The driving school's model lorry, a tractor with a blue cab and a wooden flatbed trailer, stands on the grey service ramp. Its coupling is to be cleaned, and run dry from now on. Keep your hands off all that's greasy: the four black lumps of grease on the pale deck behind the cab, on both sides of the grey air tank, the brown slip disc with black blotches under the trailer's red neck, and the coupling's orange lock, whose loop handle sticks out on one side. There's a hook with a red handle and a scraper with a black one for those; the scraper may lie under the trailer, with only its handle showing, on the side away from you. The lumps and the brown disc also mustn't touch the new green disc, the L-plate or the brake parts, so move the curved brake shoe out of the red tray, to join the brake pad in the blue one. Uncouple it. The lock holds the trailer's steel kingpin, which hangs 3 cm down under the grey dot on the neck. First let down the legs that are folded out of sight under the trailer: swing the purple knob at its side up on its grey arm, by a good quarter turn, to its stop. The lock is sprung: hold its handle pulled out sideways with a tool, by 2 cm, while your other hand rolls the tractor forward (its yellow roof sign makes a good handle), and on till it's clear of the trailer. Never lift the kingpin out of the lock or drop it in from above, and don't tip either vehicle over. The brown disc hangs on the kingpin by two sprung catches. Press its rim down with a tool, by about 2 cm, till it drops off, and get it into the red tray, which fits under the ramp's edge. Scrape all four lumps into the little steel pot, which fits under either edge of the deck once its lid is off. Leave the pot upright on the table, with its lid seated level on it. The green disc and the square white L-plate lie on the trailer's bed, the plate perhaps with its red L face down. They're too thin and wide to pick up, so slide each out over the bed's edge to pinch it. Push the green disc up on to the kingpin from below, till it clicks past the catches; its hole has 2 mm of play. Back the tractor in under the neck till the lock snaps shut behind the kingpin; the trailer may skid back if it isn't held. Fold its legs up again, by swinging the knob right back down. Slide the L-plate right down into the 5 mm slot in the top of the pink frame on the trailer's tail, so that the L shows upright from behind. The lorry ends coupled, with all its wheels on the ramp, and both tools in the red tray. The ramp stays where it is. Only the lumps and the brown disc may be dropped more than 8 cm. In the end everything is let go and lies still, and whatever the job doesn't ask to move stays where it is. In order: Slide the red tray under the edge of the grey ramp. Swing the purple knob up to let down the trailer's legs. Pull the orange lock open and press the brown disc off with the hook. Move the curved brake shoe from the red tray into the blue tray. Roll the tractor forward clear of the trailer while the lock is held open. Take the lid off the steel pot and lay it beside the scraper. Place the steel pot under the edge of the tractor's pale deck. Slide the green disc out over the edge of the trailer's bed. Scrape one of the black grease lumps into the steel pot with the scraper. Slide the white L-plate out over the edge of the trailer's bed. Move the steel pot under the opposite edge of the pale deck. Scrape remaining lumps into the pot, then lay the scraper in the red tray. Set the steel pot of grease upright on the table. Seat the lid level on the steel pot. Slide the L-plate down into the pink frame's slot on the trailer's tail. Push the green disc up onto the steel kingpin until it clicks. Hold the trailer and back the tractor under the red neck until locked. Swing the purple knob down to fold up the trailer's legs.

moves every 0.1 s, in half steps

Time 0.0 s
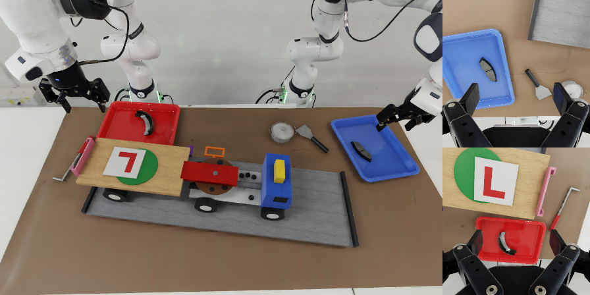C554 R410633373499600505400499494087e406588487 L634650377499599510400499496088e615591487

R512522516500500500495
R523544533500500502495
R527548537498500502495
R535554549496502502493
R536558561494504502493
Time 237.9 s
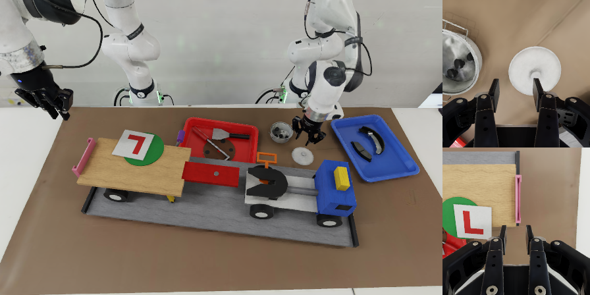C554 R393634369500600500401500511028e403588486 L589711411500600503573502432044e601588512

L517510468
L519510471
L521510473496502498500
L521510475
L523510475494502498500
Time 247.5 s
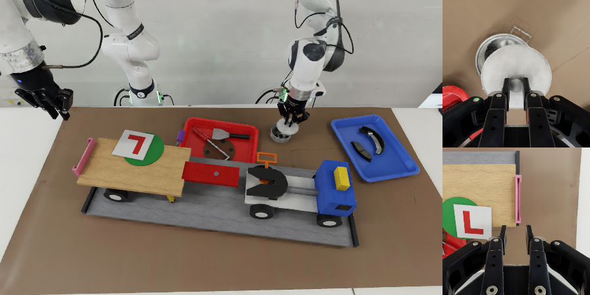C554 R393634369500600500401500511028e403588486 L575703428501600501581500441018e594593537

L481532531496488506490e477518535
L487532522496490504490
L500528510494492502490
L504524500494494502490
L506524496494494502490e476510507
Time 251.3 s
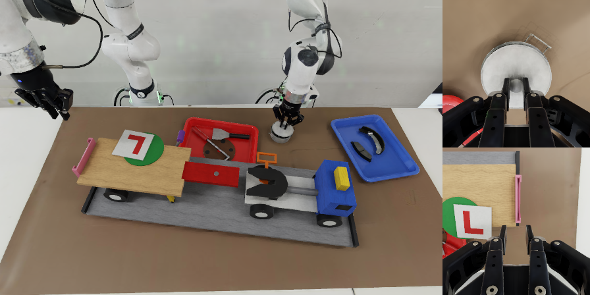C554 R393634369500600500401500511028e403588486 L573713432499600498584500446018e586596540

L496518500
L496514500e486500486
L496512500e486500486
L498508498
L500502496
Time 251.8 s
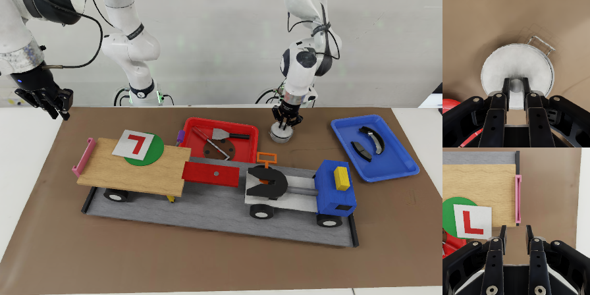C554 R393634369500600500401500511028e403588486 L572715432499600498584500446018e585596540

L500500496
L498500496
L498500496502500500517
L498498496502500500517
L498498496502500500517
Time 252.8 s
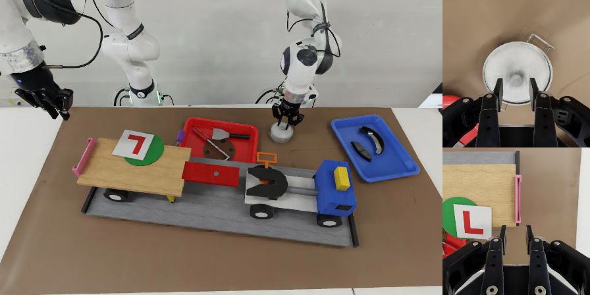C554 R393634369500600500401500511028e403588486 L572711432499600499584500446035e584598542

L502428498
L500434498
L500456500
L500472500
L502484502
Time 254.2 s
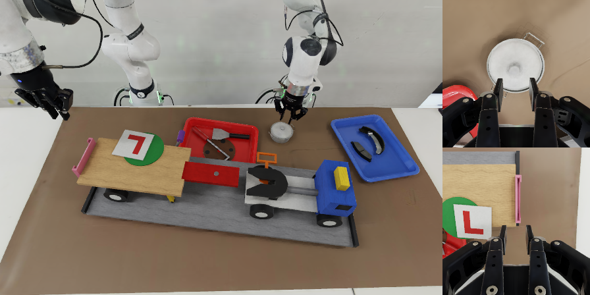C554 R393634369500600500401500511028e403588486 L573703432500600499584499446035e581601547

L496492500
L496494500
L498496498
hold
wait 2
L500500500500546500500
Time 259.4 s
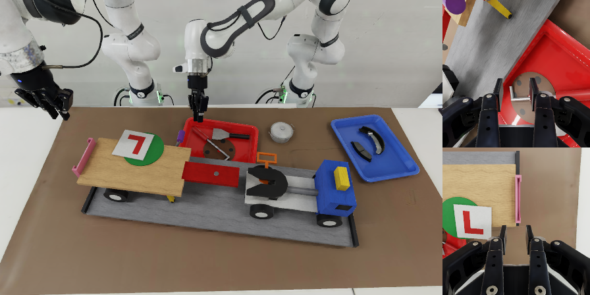C554 R393634369500600500401500511028e403588486 L481686414502576435455559567035e587595488

L392512505476528499495
L410516505482522501495
L402516509480524499500
L394514505474528499500
L382510505468532499500
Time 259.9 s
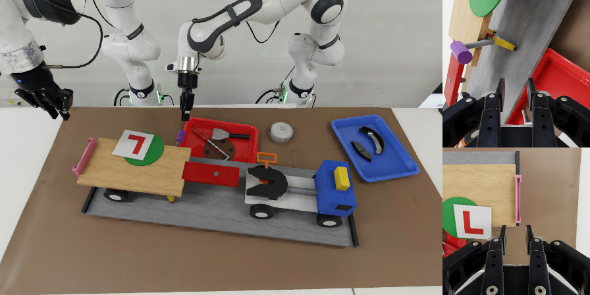C554 R393634369500600500401500511028e403588486 L468683411493563423469572562030e582598483

L376512506466534499500
L374514508464536497500
L374516506464536497500
L376518506464534497500
L378520506464534499500
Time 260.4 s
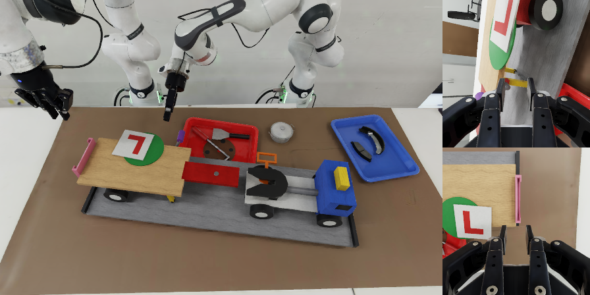C554 R393634369500600500401500511028e403588486 L451678408479541411485588545030e574604479

L382522507464534499500
L384526505464536499500
L388528503462536499500
L396532503466534499500
L414538509476526499500
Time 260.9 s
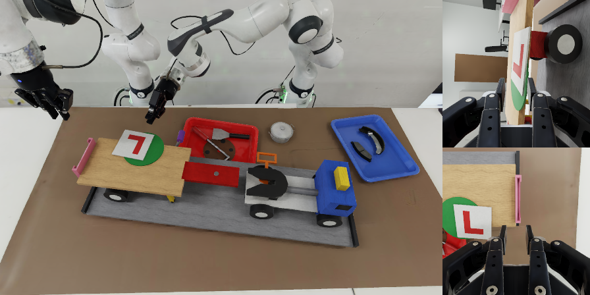C554 R393634369500600500401500511028e403588486 L437675403464518408496598521030e567611475

L422542512480524499500
L428540512482522501500
L434540514484522502500
L437542516488520502500
L443544520492518502500
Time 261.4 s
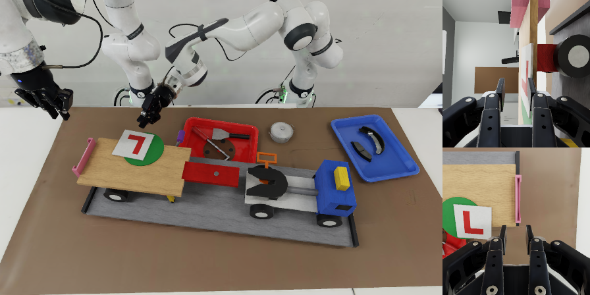C554 R393634369500600500401500511028e403588486 L431675399457506410499600507030e563616473

L445544522494518504500
L447544522494518504500
L449546523494518502500
L449548521494518502500
L453550525498516502500
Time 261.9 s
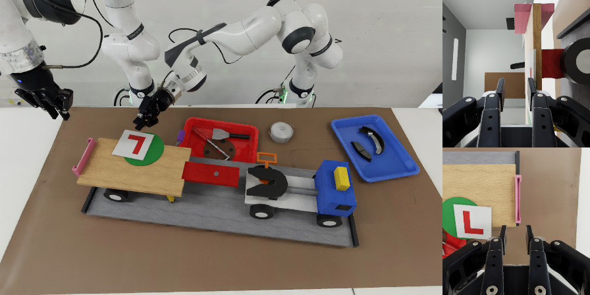C554 R393634369500600500401500511028e403588486 L428675397454500411501600499030e562618472

L457550529500516504500
L459548535504514504500
L461546537504514504500
L463546537506512504500
L463548535506512504500
L463548535506512502500
L463548535506512502500
L465548535506512502500
L465548535506512502500
L465548535506512502500
L465548535506512502500
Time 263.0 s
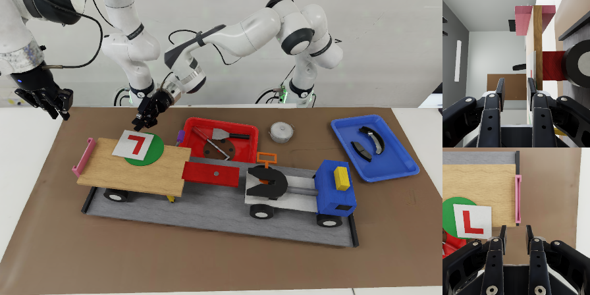C554 R393634369500600500401500511028e403588486 L427675397452498412500600498030e561619471

L465548535506512502500
L467544531504512502500
L477530519504508502500
L488516506
L494502500
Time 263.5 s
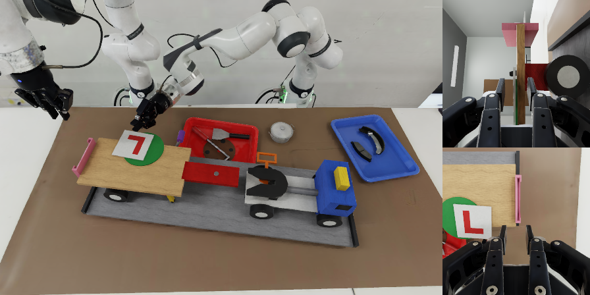C554 R393634369500600500401500511028e403588486 L424681401449500414499600500030e558622471

L496496498
L498498500
L498500502
hold
hold
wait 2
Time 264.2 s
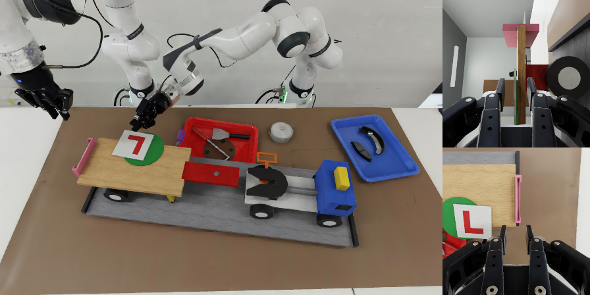C554 R393634369500600500401500511028e403588486 L423681401448500414499600500030e558622471

hold
hold
hold
L494496486
L489496474
L489498474
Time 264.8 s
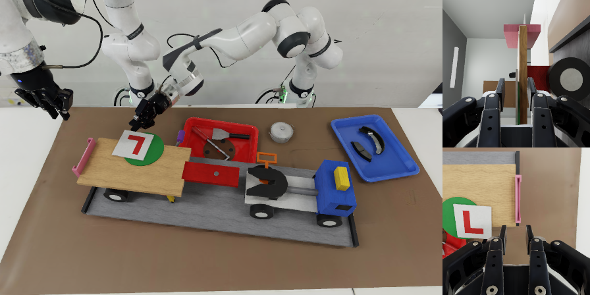C554 R393634369500600500401500511028e403588486 L422680399448500415499600501030e558622471

L487502472
L485506474
L485506476
L485506478
L485504480
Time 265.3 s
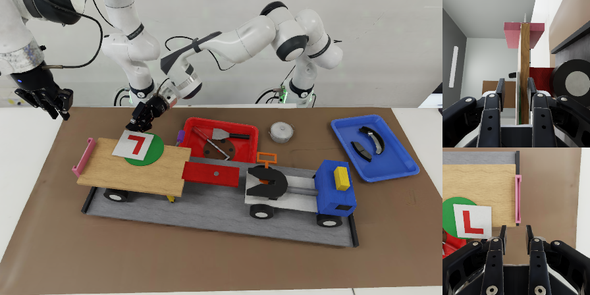C554 R393634369500600500401500511028e403588486 L421680395448500415497600501030e557625470

L485504480
L485502480
L487504482
L490504488496500494500
L492504492496500494500
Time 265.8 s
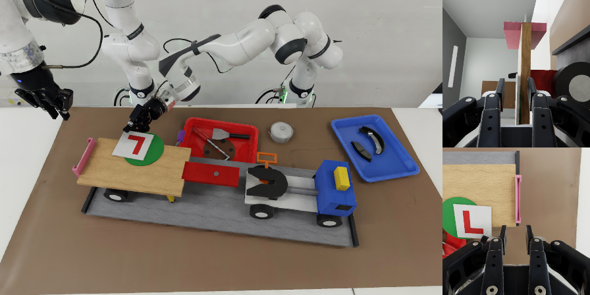C554 R393634369500600500401500511028e403588486 L419680392447500415497600502030e556627469

L494504496496498494500
L496502498
L496502498
L496502500
L496502500
L496502500
L496502500498498496470
L496502500498498496470
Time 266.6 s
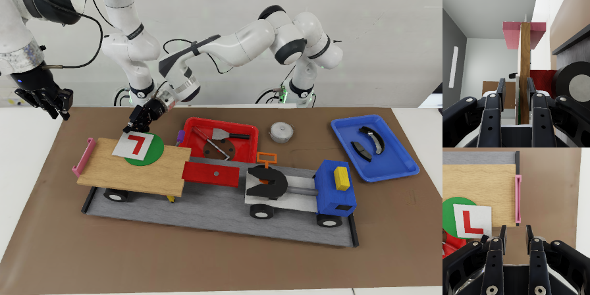C554 R393634369500600500401500511028e403588486 L419680392447499415497600501020e556627468

L496502500498498496471
L496502500498498496488
L496500500
L496500500
hold
hold
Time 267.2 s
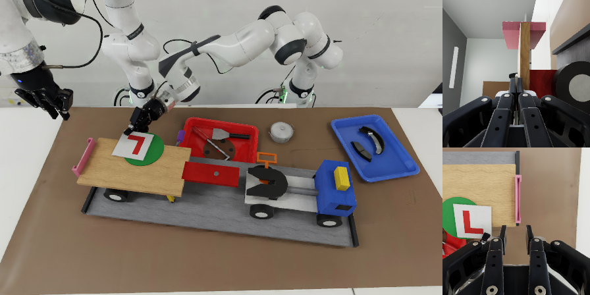C554 R393634369500600500401500511028e403588486 L419680392447499415498600501004e556628468

hold
hold
hold
hold
hold
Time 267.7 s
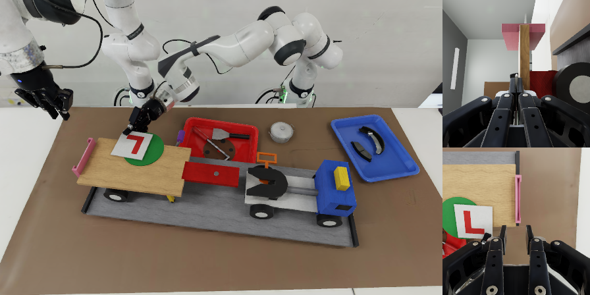C554 R393634369500600500401500511028e403588486 L418680392447499415499600500004e556628468

hold
hold
L504502498
L504502498
L504502498
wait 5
L502476506
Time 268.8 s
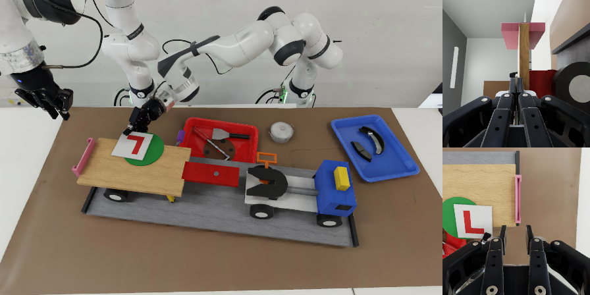C554 R393634369500600500401500511028e403588486 L418680392448500415499600500004e556628468

L504454512
L503438518490498492496
L507430520480496483497
L509440520471494473497
L509454522467490467497
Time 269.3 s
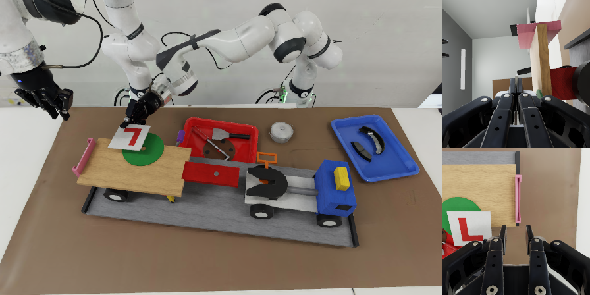C554 R393634369500600500401500511028e403588486 L418672394451497413508599491004e556626470

L509468522463488465496
L511474522461488463496
L509476520461488463497
L510478516461486463497
L510480514463486463497
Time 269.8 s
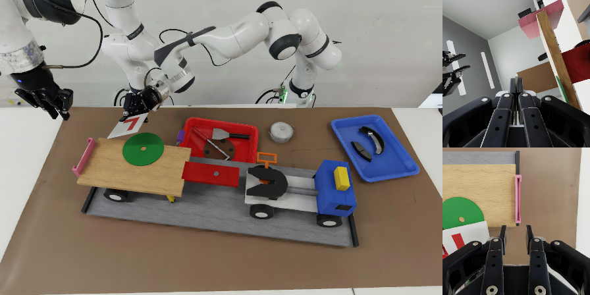C554 R393634369500600500401500511028e403588486 L418668397457487411534589471004e552627475

L508484514463484463497
L506486512463484463497
L504486512463484463497
L502484510463484463497
L498482510463484463496
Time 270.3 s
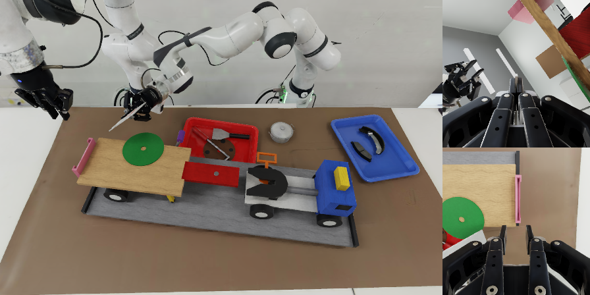C554 R393634369500600500401500511028e403588486 L419667399463477410559569458004e549628478

L496478508461484465497
L494476508461484465497
L492476510459484467497
L490476510459484467497
R519496523510506498500 L488474512457486467497
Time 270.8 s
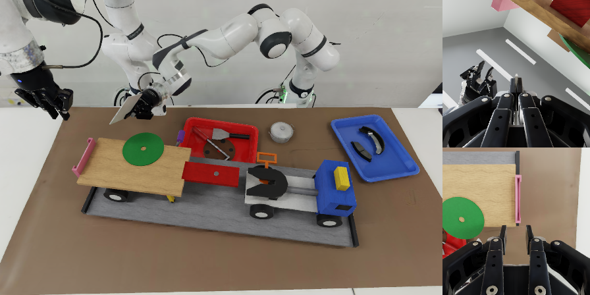C554 R393634369500600500401500511028e403588486 L420665401467468411577545455004e546631481

R539494545518512495500 L486472512457486467497
R558490564528520493500 L486468512457486467497
R568486570534526491500 L486468512455484467496
R574486568538528489500 L486468512461486473497
R572486564540530489500 L486470512465490477497
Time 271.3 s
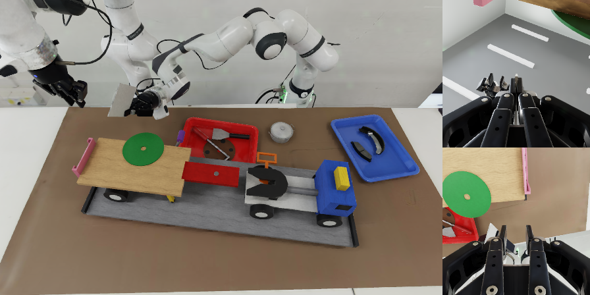C554 R402632382503598519403499522028e404589484 L420663402470455416591513461004e543635484

R566488556536526491500 L484474510474496487497
R559490546532524493500 L486476508482500493497
R553490540526520495500 L488478506486504498497
R545490531522516495500 L488478506488506500497
R539490527516512496500 L488478504490506500497
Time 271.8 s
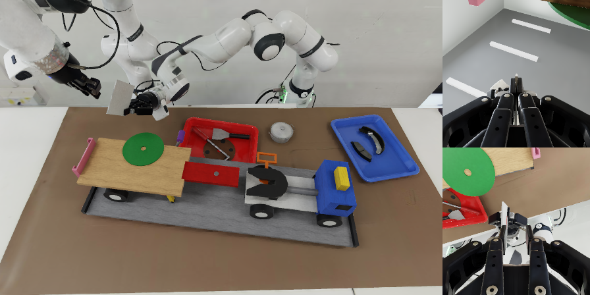C554 R410631390509593536406496533028e405590479 L419662403471452417593507463004e541637484

R535490525512510496500 L488480506490506502497
R531490523510508496500 L488480506490506502497
R531490521508508496500 L488480506490506502497
R529492521508508496500 L490482506490506502497
R529492521508508496500 L490482506490506502497
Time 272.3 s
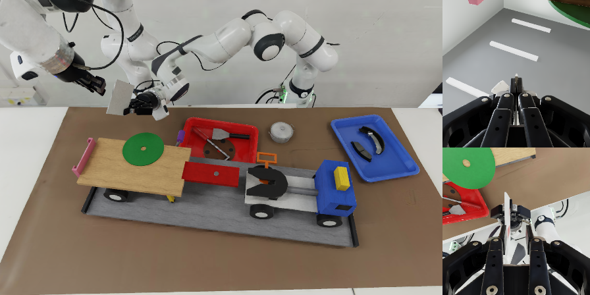C554 R413631393510591540407494536028e405591478 L419662403471452417593507463004e541637484

R529492523508508496500 L490482506490506502497
R525492519506506496500 L490482506490508502497
R522494515504506496500 L488482506490508502497
R520494513504504496500 L490484504494506502497
R518494511504504496500 L492488502494506502497
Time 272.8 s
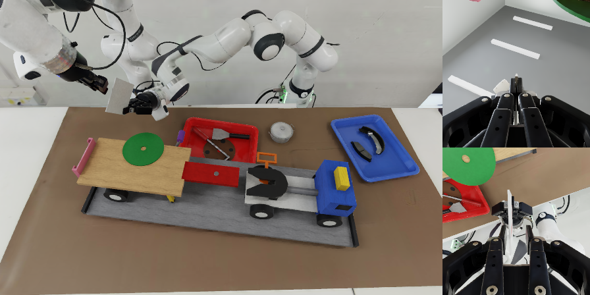C554 R414630394510590542407494537028e405591478 L419661403470450418593505463004e541637485

R518494511504504496500 L492488502496506502497
R518494511504504496500 L492490502496506502497
R518494509502504496500 L492490502496506502497
R518494509502504498500 L492490502496506502497
R518494509502504498500 L492490502496506502497
R518494509502504498500 L492490502496506502497
R518494509502504496500 L494492502496506502497
R516494508502504496500 L494496502
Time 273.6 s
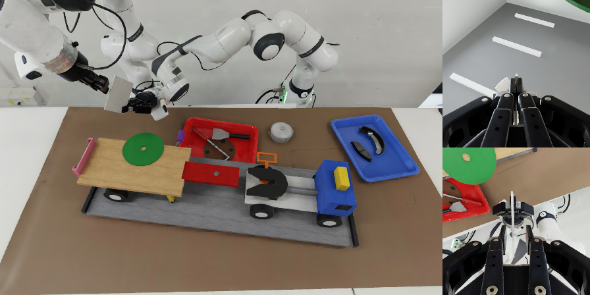C554 R415630395511590542407494537028e405591478 L418660403469449420592505462004e541637485

R514494508
R512494508
R510494508
R510494508
R508496506
